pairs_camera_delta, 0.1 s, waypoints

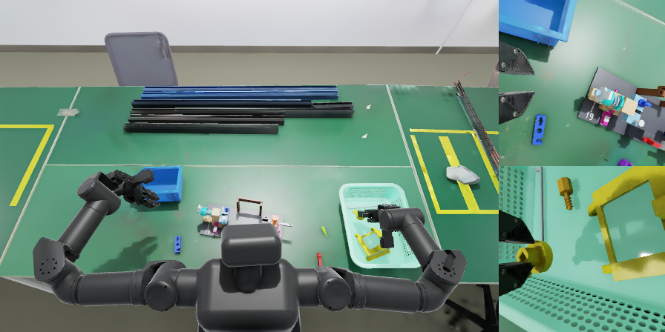R 519 218 1378, -7 8 99, -99 7 -8, 24. L -397 152 1271, 41 41 81, 24 81 -53, 22. Camera 1384, -1 -54 -84

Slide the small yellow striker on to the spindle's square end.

R: position x=-37 y=-31 z=-52 rotation rx=-2.5 ry=-6.2 rz=+11.3 grip=-24 | L: position x=+0 y=+0 z=+0 grip=-1
